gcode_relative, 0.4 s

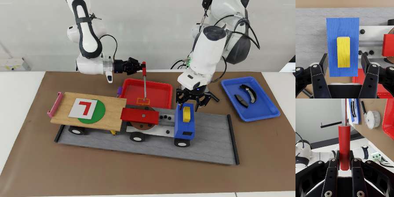R 326 -57 232, -12 98 -14, -16 -16 -97, 20. L 637 135 282, 16 -4 -99, -16 -99 1, 62. Camera 1029 -78 907, -58 5 -81, 4 100 3

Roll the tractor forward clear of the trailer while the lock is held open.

T1 G91 G1 X-2.8 Y-2.7 Z-18.2 A0.0 B0.0 C0.0 S0.0
T2 G91 G1 X3.0 Y0.3 Z-23.1 A0.0 B-0.2 C0.0 S62.1
